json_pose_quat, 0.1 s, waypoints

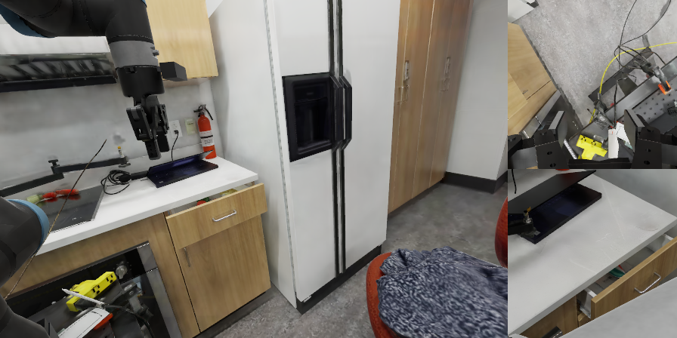R 341 15 282, -1 4 -100, -63 -78 -3, 53. Camera 190 -450 355, 63 71 -32, 71 -69 -13
{"arm": {"position": [0.341, 0.015, 0.282], "rotation": [0.019, -0.943, 0.333, 0.013], "gripper": 0.053}}

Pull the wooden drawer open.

{"arm": {"position": [0.455, 0.088, 0.149], "rotation": [0.171, -0.954, 0.245, -0.009], "gripper": 0.028}}
